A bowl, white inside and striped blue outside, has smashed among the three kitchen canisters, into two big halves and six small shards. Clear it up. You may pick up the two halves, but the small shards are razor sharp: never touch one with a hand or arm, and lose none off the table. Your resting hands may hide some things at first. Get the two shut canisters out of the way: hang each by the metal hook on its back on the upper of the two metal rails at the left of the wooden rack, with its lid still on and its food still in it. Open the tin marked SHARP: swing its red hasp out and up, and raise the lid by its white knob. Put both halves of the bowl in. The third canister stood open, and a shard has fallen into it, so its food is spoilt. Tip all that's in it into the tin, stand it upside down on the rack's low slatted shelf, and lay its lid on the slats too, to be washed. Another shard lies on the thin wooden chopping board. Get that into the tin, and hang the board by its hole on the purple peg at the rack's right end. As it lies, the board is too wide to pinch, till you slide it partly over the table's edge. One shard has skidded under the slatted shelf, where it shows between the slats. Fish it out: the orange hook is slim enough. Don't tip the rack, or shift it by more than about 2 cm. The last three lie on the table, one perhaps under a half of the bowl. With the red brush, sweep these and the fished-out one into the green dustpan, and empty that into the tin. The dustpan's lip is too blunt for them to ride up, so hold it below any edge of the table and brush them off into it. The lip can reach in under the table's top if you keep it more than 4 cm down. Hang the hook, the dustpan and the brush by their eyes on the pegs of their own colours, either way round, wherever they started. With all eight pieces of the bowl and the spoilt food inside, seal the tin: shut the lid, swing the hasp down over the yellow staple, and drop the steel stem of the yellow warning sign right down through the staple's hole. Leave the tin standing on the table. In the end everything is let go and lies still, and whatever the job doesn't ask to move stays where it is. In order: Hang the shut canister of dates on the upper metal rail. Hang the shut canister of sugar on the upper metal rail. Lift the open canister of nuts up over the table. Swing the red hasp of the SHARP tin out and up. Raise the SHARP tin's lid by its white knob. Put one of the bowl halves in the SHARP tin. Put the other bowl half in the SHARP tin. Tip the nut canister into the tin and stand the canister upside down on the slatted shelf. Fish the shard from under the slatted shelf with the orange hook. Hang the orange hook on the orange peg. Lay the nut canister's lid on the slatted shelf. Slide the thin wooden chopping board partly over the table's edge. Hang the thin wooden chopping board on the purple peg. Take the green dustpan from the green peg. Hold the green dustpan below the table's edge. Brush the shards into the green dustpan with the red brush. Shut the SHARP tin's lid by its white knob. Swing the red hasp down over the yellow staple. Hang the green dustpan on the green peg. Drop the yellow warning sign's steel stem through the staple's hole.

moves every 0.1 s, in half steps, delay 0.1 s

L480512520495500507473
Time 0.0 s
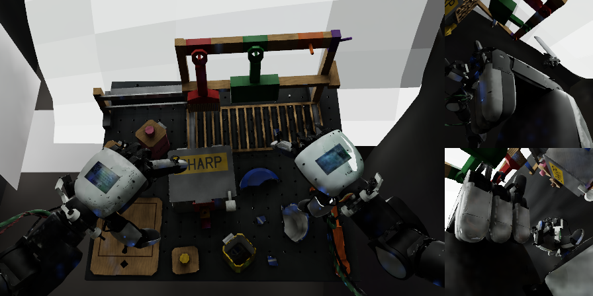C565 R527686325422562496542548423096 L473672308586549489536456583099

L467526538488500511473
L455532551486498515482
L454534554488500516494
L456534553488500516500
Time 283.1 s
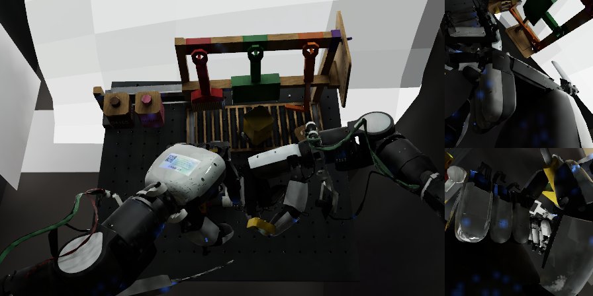C565 R512676297459462417590471469010 L500659298584550478527497596035

R492480497490502504493
R492480497491502502493
R493480495491500502493
R493480495490500504493
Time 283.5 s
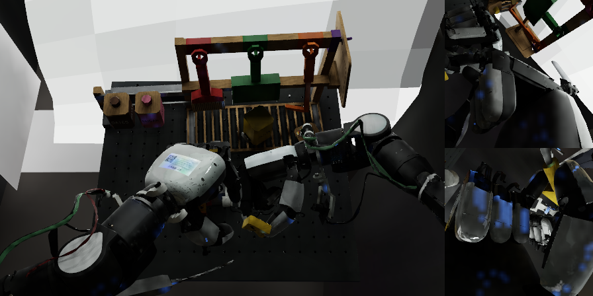C565 R510674296458456420590468471010 L500659298584550478527497596035

R499484499494502503493
R500490500
R501490501
R503490503
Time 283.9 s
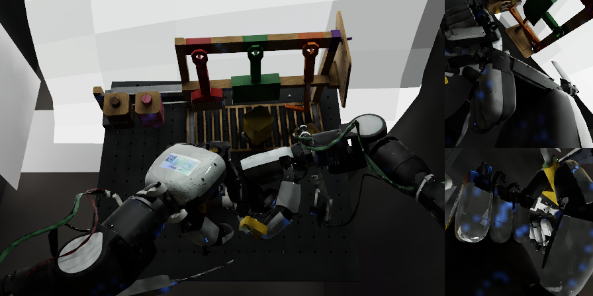C565 R509673295459454421590468472010 L500659298584550478527497596035

R504490502
R504490502
R504492502
R504492504
R504490504
R504490504
R504492502
R504492502
R505492503
R504490504 L510512493499502501500
R504490504 L519522491496502501500
R504492504 L521526487496504504500
R504492502 L519522488
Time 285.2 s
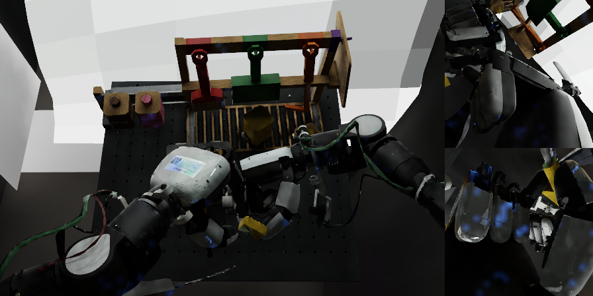C565 R509673295459454421590468472010 L502661297583551476528499596035

R504492502 L517516492
R504490504 L516514494
R504490504 L509510495
R504492504 L509508495
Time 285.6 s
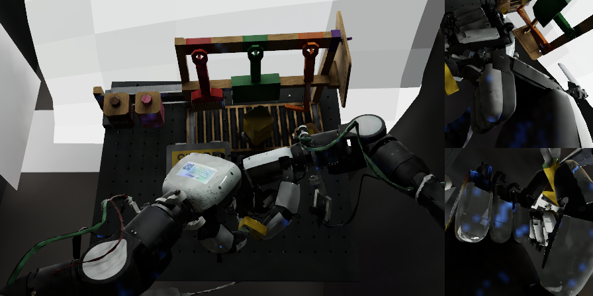C565 R509673295459454421590468472010 L505663296582551476529499596035

R505492503 L510508496
R504492502 L513510494
R504490502 L513510494
R504490504 L507508496
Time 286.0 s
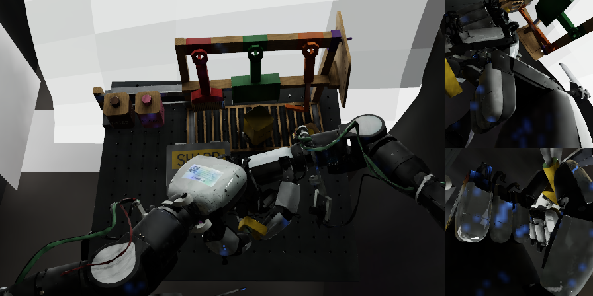C565 R509673295459454421590468472010 L507665296583551476528499596035

R504490504 L503504497
R505492503
R505492503
R504492504
R503490503
R503490503
R505492503
R505492503
R504492504
R504490504
R504490504
R505492503
R504492502 L500500500499500499467
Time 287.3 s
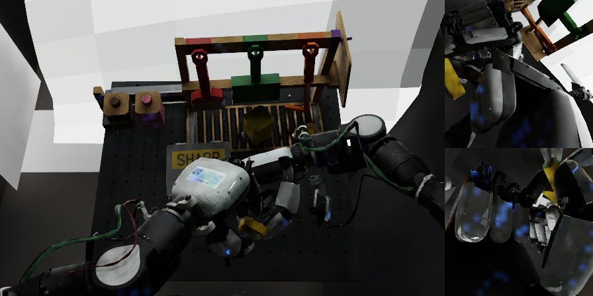C565 R509673295459454421590468472010 L507665295582551476529500596034

R503492503 L500500500499500499467
R504490504 L500502500500500500482
R505490503 L499500501500500500491
R505492503 L499500501500500500491
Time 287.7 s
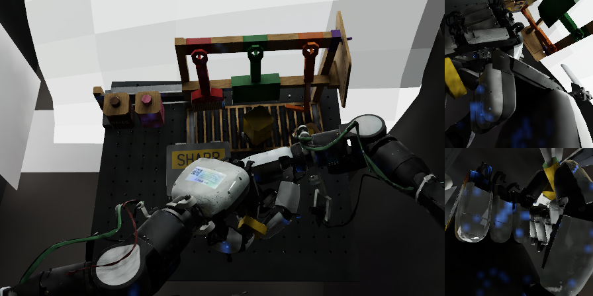C565 R509673295458454422590467471010 L508665295583551476528500596013

R504492504 L499500501500500500491
R504490504
R505490503
R504492502
R504492502
R504492504
R504490504
R503490503
R504490502
R505492503
R505492503
R505490503
R504490504
R503492503
R504492502501500504528
R505492503500500503528
R505490503500500503520
R504490504501502501513
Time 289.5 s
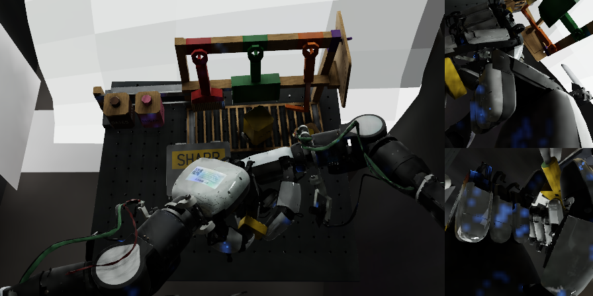C565 R509673295459454421590468472024 L508665295583551475529500596013

R504492504501502501509
R505492503500500503507
R504492504500500503505
R504492504501502501505
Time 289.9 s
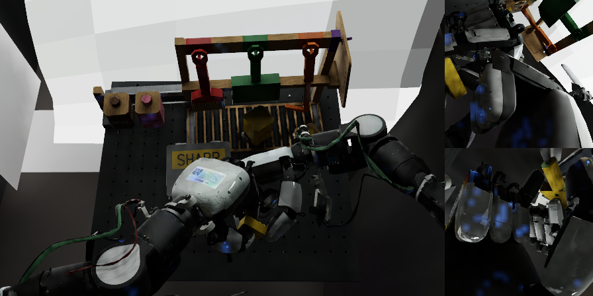C565 R509673295459454421590468472028 L508665295583551475529500596013

R503492503501502501505
R517504522
R529516544
R549514542493502507500
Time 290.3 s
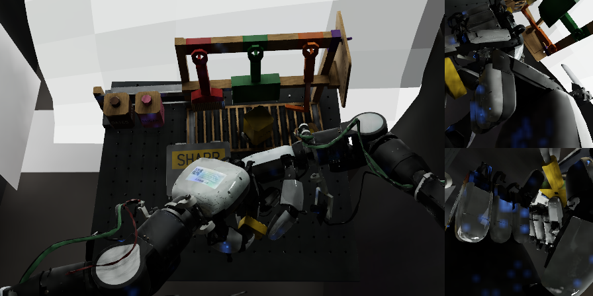C565 R512674298460453421591468472028 L508665295583551475529500596013

R564508529487500509500
R571494504482498510500 L482514516504504507491
R573484491482500510500 L461530532506508516491
R553482490488500511500 L463528530504504513491
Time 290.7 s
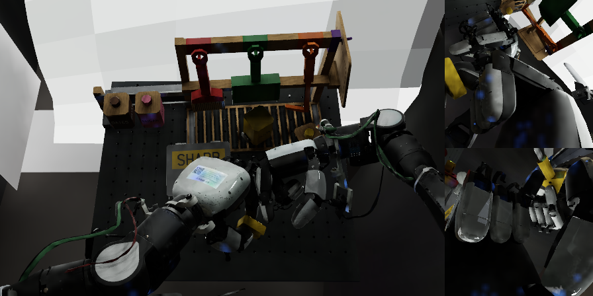C565 R523675300464443427593471477028 L505668297578556473533499594013

R527486497497502505500 L458528534505502512491
R512490505 L455534537508508515491
R507490505 L464528529505506512491
R505490503 L461526532505502512491
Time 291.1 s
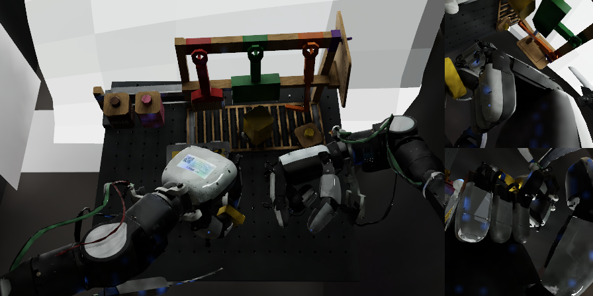C565 R526675299464440428593471477028 L498673304572564473536498593013

R505490503 L463528530506504513491
R505490503 L464528529504504513491
R504490504 L476518519501502507491
R505490503 L484512515501502504491
